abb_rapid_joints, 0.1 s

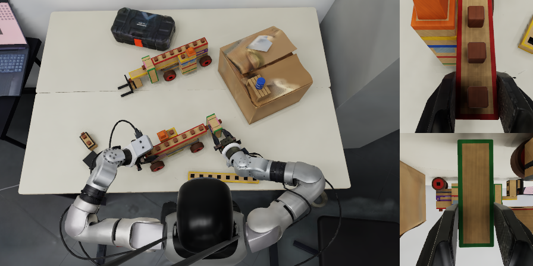R joints -72 -66 92 -28 -93 6 42, 329 -57 92, 78 37 -50, -43 90 0, 31. L joints -16 79 -2 -22 -44 39 -52, 261 164 109, 30 -65 -70, -91 -42 1, 31. Camera 14 3 1034, 32 0 -95, -2 -100 -1
T_ROB_R: MoveAbsJ [-72.3,-65.5,91.6,-28.4,-93.0,5.7,41.7], vmax, fine, tool0;
T_ROB_R: g_MoveTo 30.8;
T_ROB_L: MoveAbsJ [-16.0,78.7,-2.1,-22.2,-44.2,39.1,-52.2], vmax, fine, tool0;
T_ROB_L: g_MoveTo 31.4;

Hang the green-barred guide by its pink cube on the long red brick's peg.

T_ROB_R: MoveAbsJ [-72.5,-64.2,91.6,-28.9,-92.5,5.4,43.5], vmax, fine, tool0;
T_ROB_R: g_MoveTo 0.0;
T_ROB_L: g_MoveTo 0.0;
